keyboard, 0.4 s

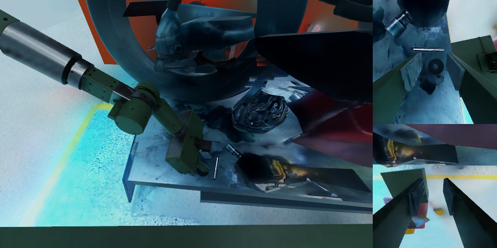R 407 333 125, 0 100 0, 100 0 -9, 31. L 59 491 238, 50 86 -12, -21 -1 -98, 40. Base. Head 0 52. Camera 556, 0 79 61, 100 0 0

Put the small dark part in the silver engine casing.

R> x2 L> a6 r1 s2 i1 e3
